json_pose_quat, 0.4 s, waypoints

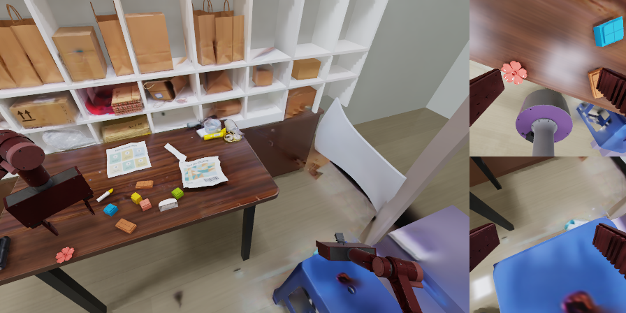R 610 -390 -153, 61 2 -79, -1 -100 -4, 92. L 557 474 102, 0 0 -100, 69 -72 0, 92. Base. Camera 182 1 692, 75 -1 -66, -1 -100 1
{"right": {"position": [0.610, -0.390, -0.153], "rotation": [0.017, -0.946, 0.013, -0.323], "gripper": 0.092}, "left": {"position": [0.557, 0.474, 0.102], "rotation": [0.002, 0.928, 0.372, 0.002], "gripper": 0.092}, "base": [0.000, 0.000, 0.000]}

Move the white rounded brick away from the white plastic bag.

{"right": {"rotation": [0.018, -0.946, 0.013, -0.323]}, "left": {"position": [0.558, 0.473, 0.102], "rotation": [0.004, 0.928, 0.372, 0.002]}, "base": [0.011, -0.012, -0.038]}
